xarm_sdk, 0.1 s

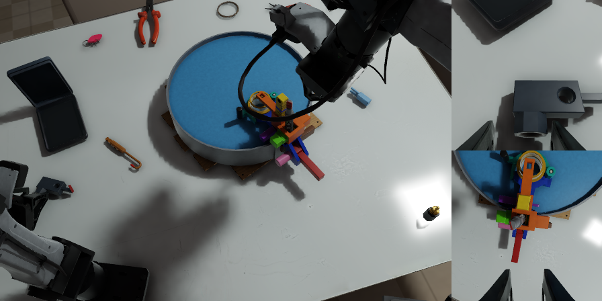R 285 -51 241, 16 23 -96, 82 -57 0, 24. L 146 462 24, 73 -8 -68, -13 -99 -3, 40. Camera -88 -1 737, 46 12 -88, 13 -99 -7
right.set_servo_cartesian([284.9, -50.8, 240.6, -179.8, -16.4, 55.0])
right.set_gripper_position(207)
left.set_servo_cartesian([146.4, 461.8, 23.7, -177.3, -47.5, -9.7])
left.set_gripper_position(350)

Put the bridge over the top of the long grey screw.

right.set_servo_cartesian([284.9, -50.9, 240.7, -179.8, -16.4, 55.1])
right.set_gripper_position(214)
left.set_servo_cartesian([148.9, 457.0, 20.8, -180.4, -47.6, -7.8])
left.set_gripper_position(358)
